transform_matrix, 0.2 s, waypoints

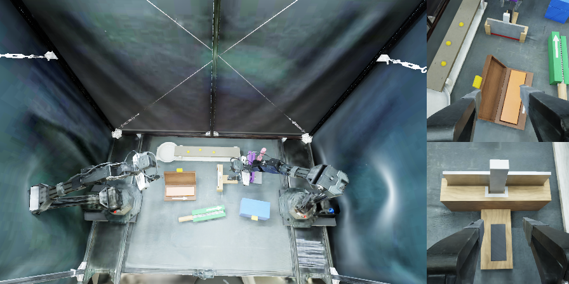R 158 -104 87, 1 73 -68, 100 1 3, 39. L 93 229 300, 27 -71 -65, -94 -34 -1, 40. Camera -218 -1 1239, 44 -1 -90, 2 -100 2
right matrix: -0.032 0.999 0.013 0.158 0.680 0.013 0.733 -0.104 0.732 0.032 -0.680 0.087; gripper: 0.039
left matrix: 0.209 -0.941 0.266 0.093 -0.612 -0.338 -0.715 0.229 0.763 -0.013 -0.647 0.300; gripper: 0.040

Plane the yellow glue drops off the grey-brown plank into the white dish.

right matrix: -0.001 1.000 -0.004 0.151 0.706 0.004 0.708 -0.112 0.708 -0.002 -0.706 0.061; gripper: 0.040
